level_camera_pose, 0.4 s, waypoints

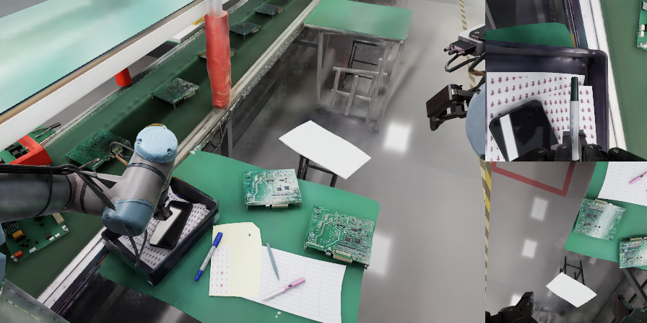R 367 335 432, 7 88 46, -99 1 12, 88. L -244 675 508, -28 94 21, -75 -35 57, 10. Camera 756, 0 70 72, 100 0 0
R592584358507588546401501512088 L439669377472594521425465557010

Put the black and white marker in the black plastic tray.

L435681378471593521424464554025
